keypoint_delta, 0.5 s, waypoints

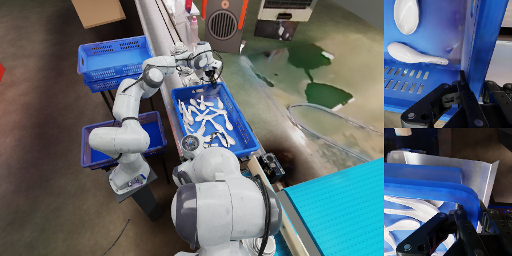R 6 965 491, 3 96 29, -96 12 -27, 23. L 168 991 1098, 30 95 -10, -28 19 94, 18. Camera 1051, 0 81 59, 100 0 0

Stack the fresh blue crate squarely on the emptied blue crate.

R500488498477502493521497505 L499491502507495489497503523
